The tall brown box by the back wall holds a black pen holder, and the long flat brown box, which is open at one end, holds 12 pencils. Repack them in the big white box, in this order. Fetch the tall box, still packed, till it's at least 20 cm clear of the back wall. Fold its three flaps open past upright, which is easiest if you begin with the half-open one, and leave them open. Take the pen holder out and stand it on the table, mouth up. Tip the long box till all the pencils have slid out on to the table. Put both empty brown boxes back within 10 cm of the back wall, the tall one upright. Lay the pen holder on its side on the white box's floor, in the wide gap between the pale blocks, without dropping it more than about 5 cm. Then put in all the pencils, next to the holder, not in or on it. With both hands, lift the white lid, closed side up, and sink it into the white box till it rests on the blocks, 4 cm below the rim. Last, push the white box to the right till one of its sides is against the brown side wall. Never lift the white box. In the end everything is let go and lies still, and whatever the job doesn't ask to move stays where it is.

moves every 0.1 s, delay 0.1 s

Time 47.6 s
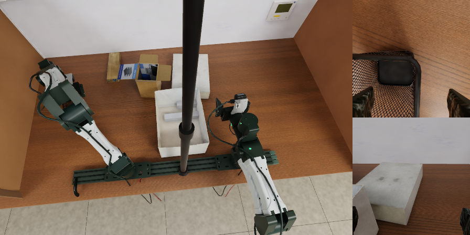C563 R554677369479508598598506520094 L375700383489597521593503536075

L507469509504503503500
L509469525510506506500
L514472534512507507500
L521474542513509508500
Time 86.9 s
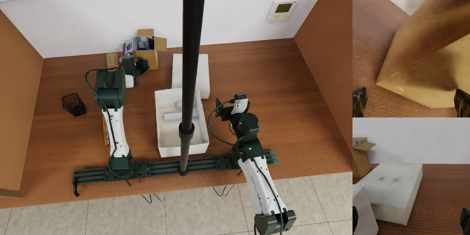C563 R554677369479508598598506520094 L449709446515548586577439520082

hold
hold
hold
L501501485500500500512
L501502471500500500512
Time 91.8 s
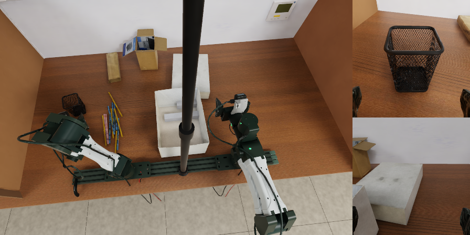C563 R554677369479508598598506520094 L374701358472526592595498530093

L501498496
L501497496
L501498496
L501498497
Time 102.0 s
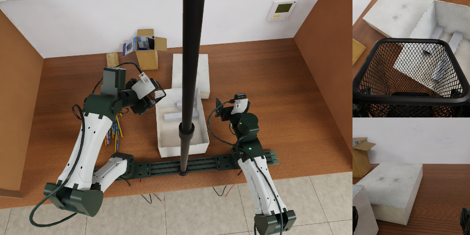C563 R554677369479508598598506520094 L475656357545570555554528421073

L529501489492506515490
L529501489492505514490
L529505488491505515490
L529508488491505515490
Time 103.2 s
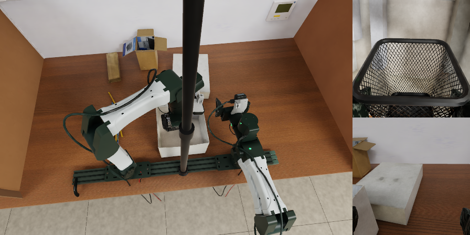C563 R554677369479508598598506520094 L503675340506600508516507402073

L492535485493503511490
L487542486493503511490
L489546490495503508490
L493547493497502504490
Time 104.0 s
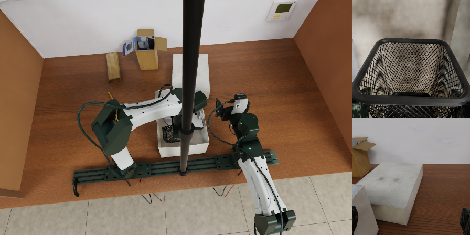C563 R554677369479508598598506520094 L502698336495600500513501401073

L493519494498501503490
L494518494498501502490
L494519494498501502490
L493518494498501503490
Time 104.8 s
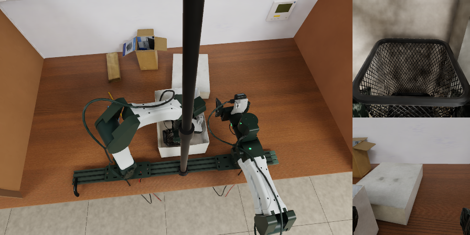C563 R554677369479508598598506520094 L502707335495600500512501401073

L493512494498501503490
L493509495498501503490
L494508495
L494507495
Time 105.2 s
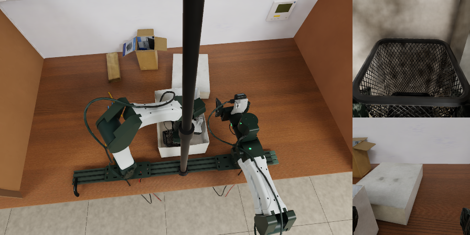C563 R554677369479508598598506520094 L501708335494600500512500401073

L494507495
L494507495
L495506496
L495505496
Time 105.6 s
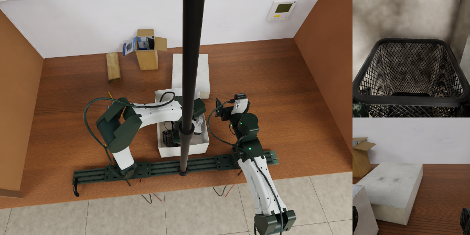C563 R554677369479508598598506520094 L501709335494600500512500401073

L496504497499501502514
L498503498499501502514
L498503498499501502512
hold
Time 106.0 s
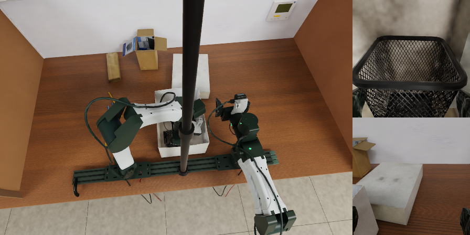C563 R554677369479508598598506520094 L501709335493600499512500401086

L500479501
L500459502
L499441506502496496500
L498432510506491492500
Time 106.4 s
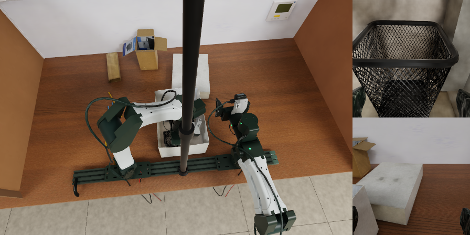C563 R554677369479508598598506520094 L498705333487599495512496401086

L484436510508486490500
L474445512508481490500
L466457511507479492500
L465465509507479493500
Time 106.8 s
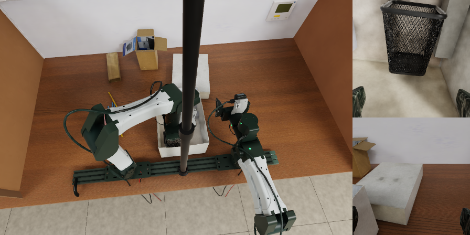C563 R554677369479508598598506520094 L492688333492600498523500403086

L463473507506479494500
L459480505505478495500
L455490503504477496500
L454496501503476497500
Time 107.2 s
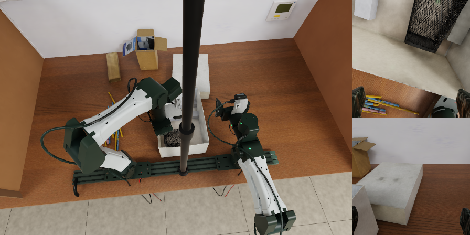C563 R554677369479508598598506520094 L480680335498600503544503410086

L454501500502476497500
L455505499502476497500
L457510498502476497500
L459513498502476496500
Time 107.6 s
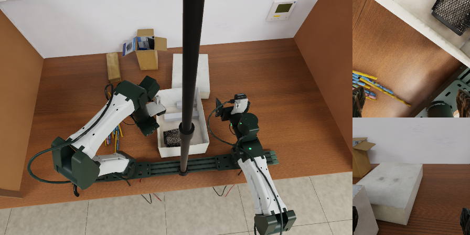C563 R554677369479508598598506520094 L465682335499600504566504425086

L462516500503477496500
L465518500502478496500
L467519499502480496500
L467520500503481496500
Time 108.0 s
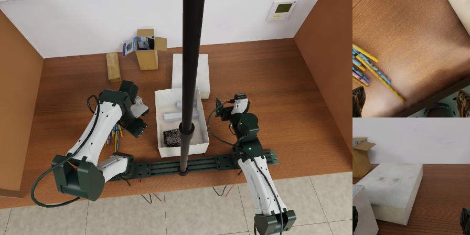C563 R554677369479508598598506520094 L451688335499600505585503447086

L466519500504481496500
L466518499505482496500
L465515499505482497500
L465513499506483497500
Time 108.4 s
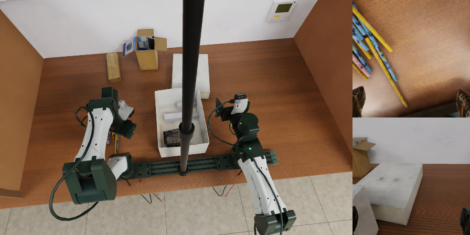C563 R554677369479508598598506520094 L439696334500600507596503471086

L464511500507483498500
L463511500507483498500
L477506500505490498500
L480507500504491497500
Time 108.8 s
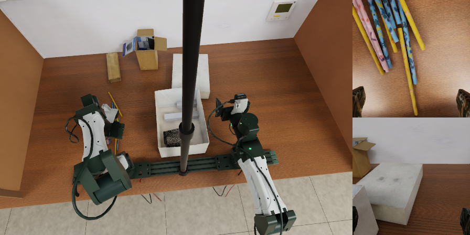C563 R554677369479508598598506520094 L426700334497599513600504493086

L481508501504490497500
L479509501504488498500
L488506500503492498500
L490505500503493498500
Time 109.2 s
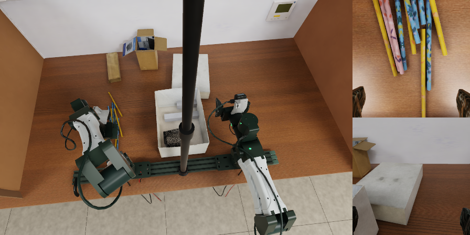C563 R554677369479508598598506520094 L419703334496599516600503506086

L490506500504493498500
L490506500503493498500
L492505500503494497500
L493504501503494497500
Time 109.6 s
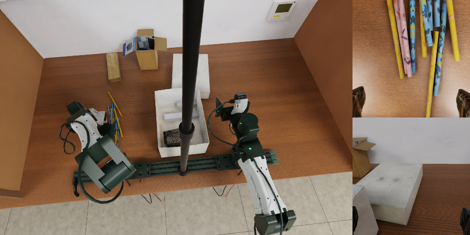C563 R554677369479508598598506520094 L416705334495598517599502513086

L493504500503494498500
L493504500503494498500
L493504500503494498500
L495503501503496498500
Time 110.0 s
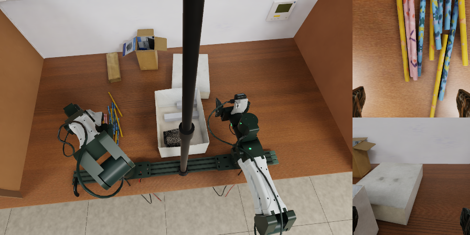C563 R554677369479508598598506520094 L413707334495598518598502518086

L498501500502497498500
L500500501502498499500
L500499501502498499500
L500499501502498499500
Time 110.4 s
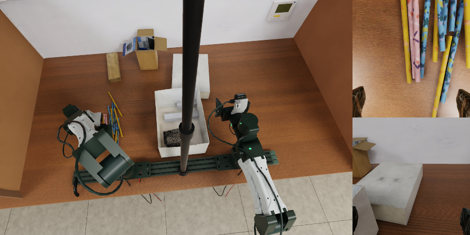C563 R554677369479508598598506520094 L412708334496598518598501519086

L499511499502498499474
L500522498502498499474
L502520496500499498487
L503519496
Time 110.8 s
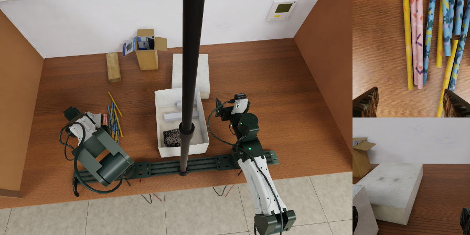C563 R554677369479508598598506520094 L412712334495598519598501520061

L500517499
L501518497
L502515496
L502512498
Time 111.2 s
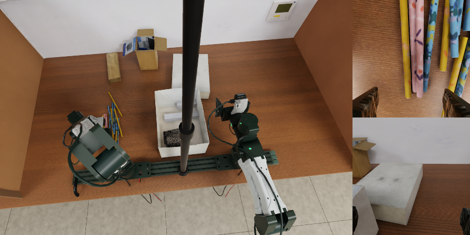C563 R554677369479508598598506520094 L412718333496598519598500521061

L501510499
L501508499
L501508499
L500508500
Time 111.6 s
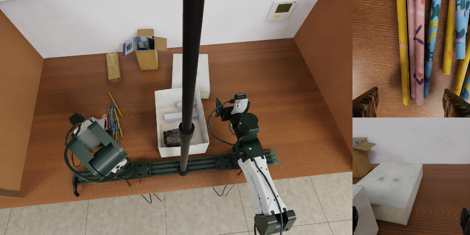C563 R554677369479508598598506520094 L413721333496598519598500522061

L500508500
L501505499
L501502499
hold
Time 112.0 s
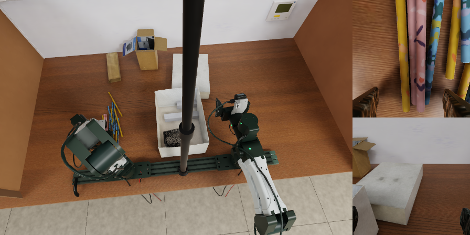C563 R554677369479508598598506520094 L412723333496598519598500522061

hold
hold
hold
hold
hold
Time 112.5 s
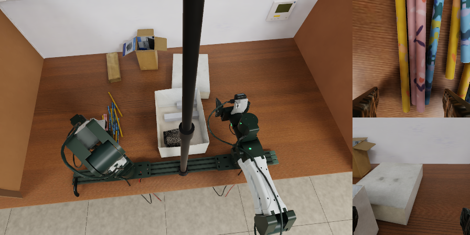C563 R554677369479508598598506520094 L412723333496598519598500521060

L500499499
L500497499
L500497504
L500497509
L499497513
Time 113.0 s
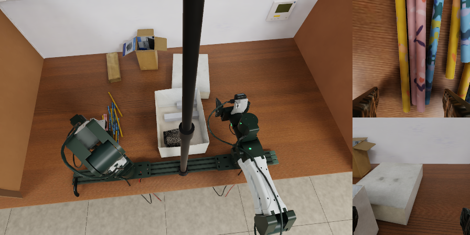C563 R554677369479508598598506520094 L412723333496598520598500521060

L498497516
L498497518
L498497519
L497497519
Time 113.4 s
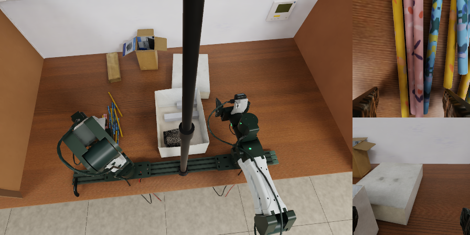C563 R554677369479508598598506520094 L412723336496598519598500520060

L497497518
L496497518
L496497518
L497497515
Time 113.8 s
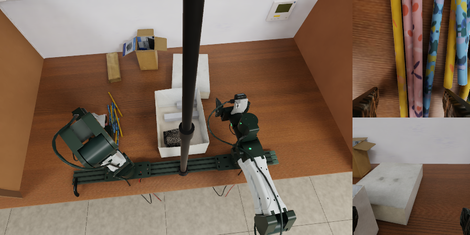C563 R554677369479508598598506520094 L411723340496598519598500521060

L498497511
L494497507
L489497505
L485497510
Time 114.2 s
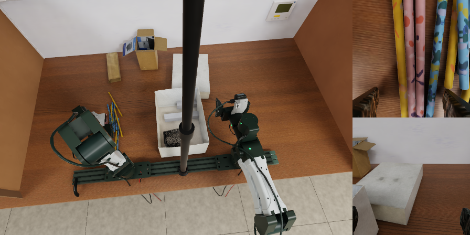C563 R554677369479508598598506520094 L410723341496598519598500521060

L484497515501500501500
L487497514
L490497514
L492497515501499500500
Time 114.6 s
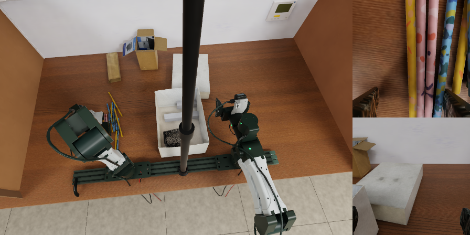C563 R554677369479508598598506520094 L407723344496598519598500521060

L492497516
L493497516
L495497514
L496498515
